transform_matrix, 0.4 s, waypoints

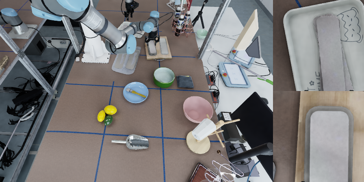R 519 98 42, 0 0 -100, 99 14 0, 75. L 279 434 120, 0 -1 -100, -52 -85 1, 68. Camera 431 -1119 1007, -3 56 -83, 100 5 0
right matrix: -0.135 0.991 0.000 0.519 0.991 0.135 -0.001 0.098 -0.001 0.000 -1.000 0.042; gripper: 0.075
left matrix: 0.854 -0.520 0.000 0.279 -0.520 -0.854 -0.006 0.434 0.003 0.006 -1.000 0.120; gripper: 0.068

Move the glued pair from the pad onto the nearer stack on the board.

right matrix: -0.135 0.991 0.000 0.518 0.991 0.135 -0.001 0.099 -0.001 0.000 -1.000 0.036; gripper: 0.083
left matrix: 0.855 -0.519 -0.002 0.279 -0.519 -0.855 -0.006 0.434 0.002 0.006 -1.000 0.120
